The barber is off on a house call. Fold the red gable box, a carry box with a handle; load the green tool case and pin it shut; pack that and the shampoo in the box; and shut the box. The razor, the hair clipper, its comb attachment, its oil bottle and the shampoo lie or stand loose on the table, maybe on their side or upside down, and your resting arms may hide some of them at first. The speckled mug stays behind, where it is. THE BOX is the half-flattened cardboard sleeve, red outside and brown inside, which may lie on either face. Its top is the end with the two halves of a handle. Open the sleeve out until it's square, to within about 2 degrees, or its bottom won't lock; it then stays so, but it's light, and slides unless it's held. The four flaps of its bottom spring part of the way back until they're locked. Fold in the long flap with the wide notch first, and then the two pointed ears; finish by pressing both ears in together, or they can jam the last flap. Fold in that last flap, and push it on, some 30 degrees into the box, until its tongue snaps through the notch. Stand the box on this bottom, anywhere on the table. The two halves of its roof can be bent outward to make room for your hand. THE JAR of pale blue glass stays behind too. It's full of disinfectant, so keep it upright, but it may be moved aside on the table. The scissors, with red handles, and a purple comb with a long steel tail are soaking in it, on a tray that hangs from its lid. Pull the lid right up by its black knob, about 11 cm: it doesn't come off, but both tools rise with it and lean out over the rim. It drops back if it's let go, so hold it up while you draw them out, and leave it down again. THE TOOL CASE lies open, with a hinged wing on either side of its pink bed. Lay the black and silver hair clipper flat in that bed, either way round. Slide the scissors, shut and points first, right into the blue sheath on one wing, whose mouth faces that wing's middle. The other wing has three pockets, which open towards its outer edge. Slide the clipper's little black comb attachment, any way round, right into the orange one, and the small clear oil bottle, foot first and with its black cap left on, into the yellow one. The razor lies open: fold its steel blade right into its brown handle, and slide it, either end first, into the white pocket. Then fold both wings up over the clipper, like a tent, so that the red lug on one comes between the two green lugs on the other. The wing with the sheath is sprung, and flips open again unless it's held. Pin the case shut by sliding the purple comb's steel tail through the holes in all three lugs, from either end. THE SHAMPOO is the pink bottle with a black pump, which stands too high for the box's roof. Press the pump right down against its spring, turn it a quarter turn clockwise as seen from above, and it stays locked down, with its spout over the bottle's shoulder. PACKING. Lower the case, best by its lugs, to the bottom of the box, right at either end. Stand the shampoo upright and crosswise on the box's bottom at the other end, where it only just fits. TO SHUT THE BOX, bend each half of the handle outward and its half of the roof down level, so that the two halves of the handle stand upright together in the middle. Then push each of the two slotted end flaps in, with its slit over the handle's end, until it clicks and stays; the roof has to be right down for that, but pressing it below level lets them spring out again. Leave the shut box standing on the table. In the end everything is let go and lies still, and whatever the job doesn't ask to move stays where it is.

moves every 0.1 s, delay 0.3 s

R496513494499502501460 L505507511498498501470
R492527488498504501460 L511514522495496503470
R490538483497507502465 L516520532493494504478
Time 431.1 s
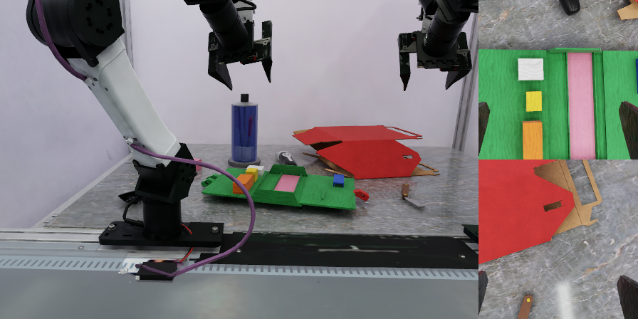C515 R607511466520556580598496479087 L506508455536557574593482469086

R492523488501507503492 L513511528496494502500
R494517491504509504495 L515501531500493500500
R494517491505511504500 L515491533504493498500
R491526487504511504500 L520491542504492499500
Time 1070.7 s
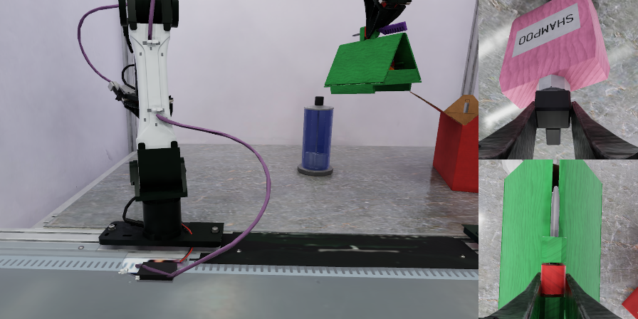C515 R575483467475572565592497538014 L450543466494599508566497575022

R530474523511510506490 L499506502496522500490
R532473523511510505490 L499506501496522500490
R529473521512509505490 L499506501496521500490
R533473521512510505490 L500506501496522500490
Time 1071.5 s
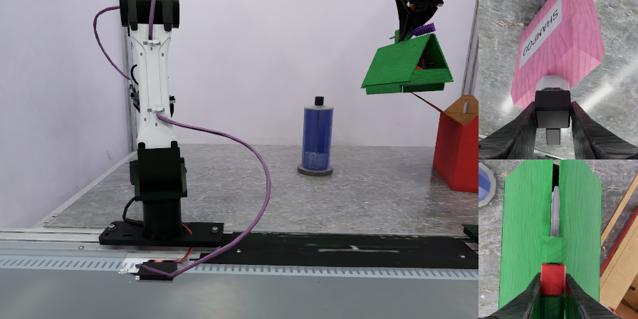C515 R597483474491572568599497516014 L449543467496599510589499545022

R532474516513509503490 L500506501496521500490
R536474515513510502490 L501506501496522499490
R538474514513511502490 L501506502496523499490
R533474513513509501490 L501506502497521499490
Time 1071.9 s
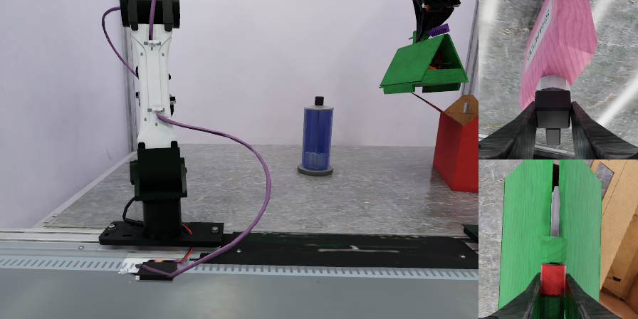C515 R609483477500573569600497503014 L450543467497599510596500528022

R538474512513510501490 L501506502497521499490
R539474510513511500490 L501506501496522499490
R535474510513509500490 L501506501497520499490
R533474509513509500490 L502506501497523499490
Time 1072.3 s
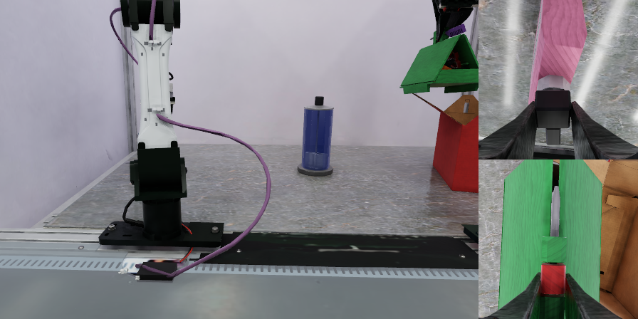C515 R620483477507573568600497492014 L450543467498599510599501511022

R530473508513508499490 L502506501497526499490
R530473508513508499490 L502506501497529500490
R529473507513507498490 L501506501497529500490
R523473508513506498490 L499506500497523501490
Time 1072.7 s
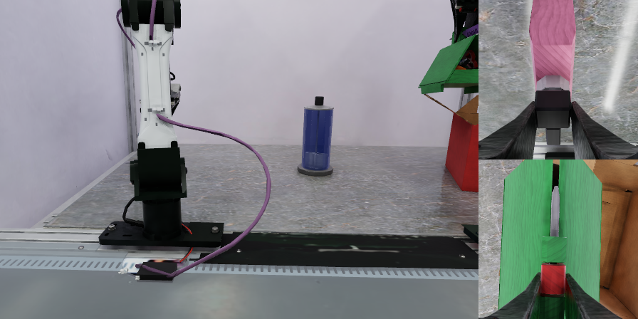C515 R631483477515573567598498481014 L450543467501600510599500490022

R519474508513505498490 L498506500497520501490
R516474508513504498490 L497506500497518501490
R515474508513503498490 L497506499497517501490
R516474508513503498490 L497506499497515501490
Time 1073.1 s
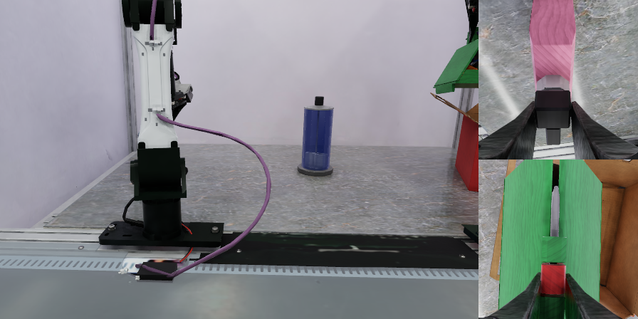C515 R638483476520573566596498474014 L451543468503600509595500470022

R513474509513503498490 L498506500498513501490
R509474509513501497490 L498506500498509501490
R505474510513500497490 L498506500498506501490
R504474510513500497490 L497504500498504501490
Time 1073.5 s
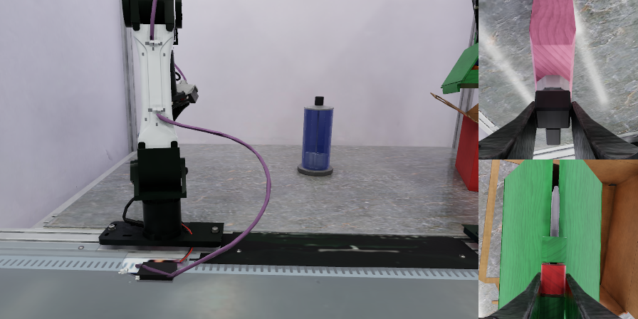C515 R642483475523573565595498469014 L451543468504600508590500456022

R504474510513500497490 L497501500498503501490
R504474510513500498490 L497499500498503501490
R504474510512500498490 L497497500498502501490
R504475510512500498490 L497497500
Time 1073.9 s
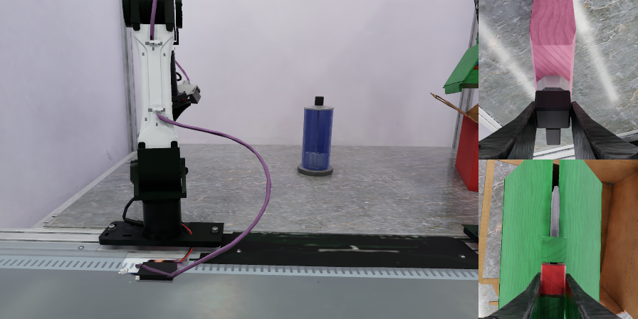C515 R642483475523573565595498469014 L451544468504600508588500453022

R502477508511500498490 L497497500
R501482507509499499490 L497498500
R500488503506499499490 L497498500
R499492501503500500490 L497499500
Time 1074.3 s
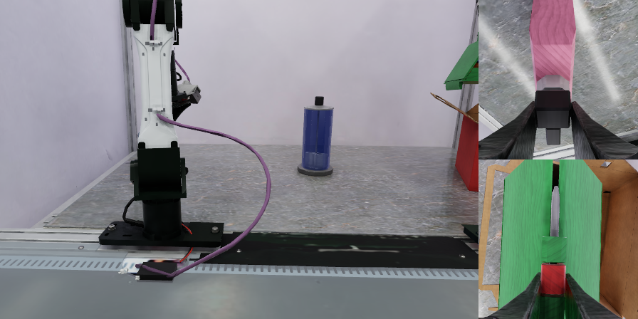C515 R643480477524568569595498469014 L451543468504600507588500453022

R499496499
hold
R499502500
R499503500
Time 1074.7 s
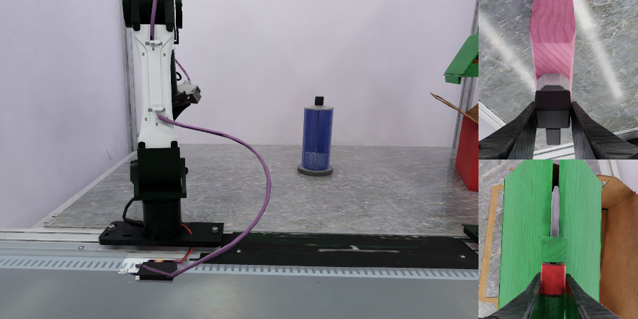C515 R644477478525564573595498469014 L451543468504600506587500451022

R499503500
R499503500
R499503500
R499503500
R499503500
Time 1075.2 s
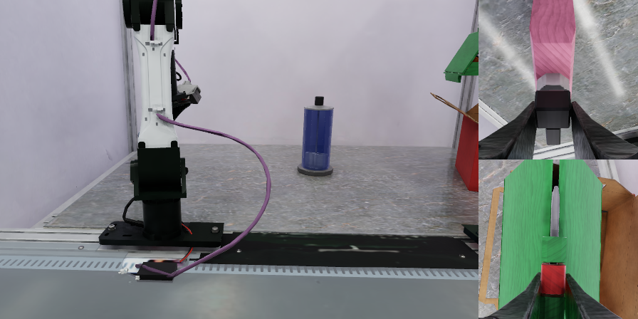C515 R644476478525564573595498469014 L451543468503600506587500451022

R506503498499501500490 L501493501
R514504497499503500490 L501486501
R521504495499504501490 L502480500
R526504494499505500490 L503478498
R525504495498505500490 L518485497500502498490
R521504496498503500490 L533492496499504498490
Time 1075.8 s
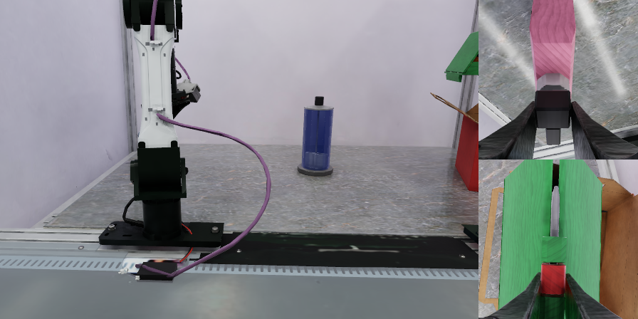C515 R645476477525564573595499468014 L450541469502600506587501451022

R515504498 L536496497499504498490
R515508499498501499490 L544497498500504498490
R515513500498501499490 L544497497500502498490
R513514501 L537497497501501498490
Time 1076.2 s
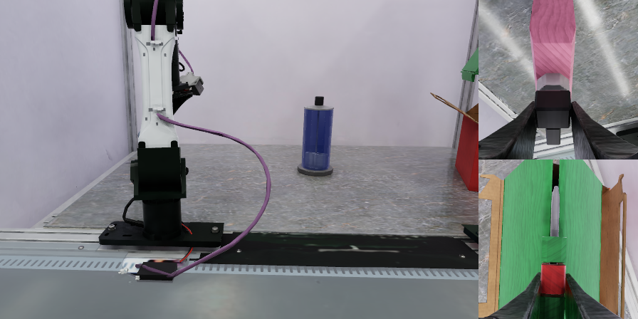C515 R653476475530564571592500461014 L454537469501600506586502448022

R512520501 L541497497501502498490
R509520500 L542497497501501498490
R506516501 L537497497501501498490
R505513501 L541497498501502497490
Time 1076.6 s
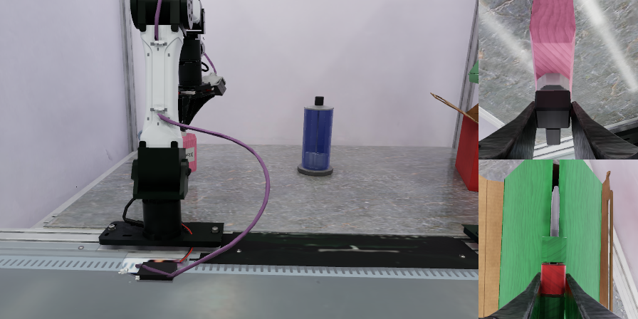C515 R657479474532566568591499458014 L467537470502600506582501443022

R505512502503499498490 L542497500501501497490
R505511503503499498490 L536497501501501498490
R505515502 L541498501500502498490
R505517502 L542499500499502498490
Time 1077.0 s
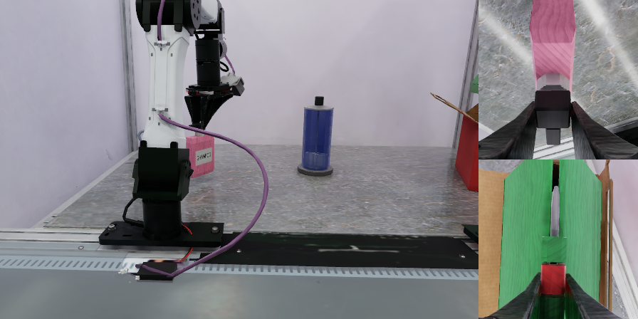C515 R658484473531567567591499459014 L477537469503600506579502439022

R505515502 L536499500
R505516501 L540499499500501498490
R505514502502499498490 L539498499500501498490
R505514502502499498490 L536497499500501498490
